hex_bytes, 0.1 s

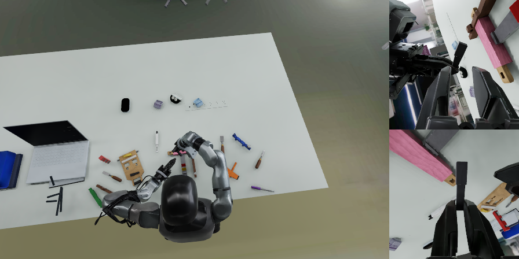R -102 978 281, -44 90 -6, -51 -30 -81, 7. L -113 983 222, 55 30 78, -37 92 -10, 23. Camera 1083, 0 93 38, 100 0 0

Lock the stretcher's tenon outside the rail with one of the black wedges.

800800800800800800FFF7FA80E7DD80280E723B3C
